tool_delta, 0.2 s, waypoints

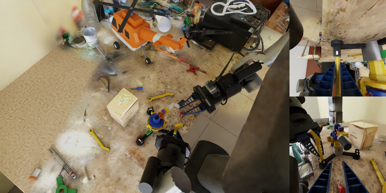R 156 651 294, -87 26 -42, -43 0 90, 22. L 118 672 211, 25 65 72, -94 -2 35, 11. Camera 733, 0 88 48, 100 0 0

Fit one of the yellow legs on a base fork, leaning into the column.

R500500500500500500499 L502500502500500500489
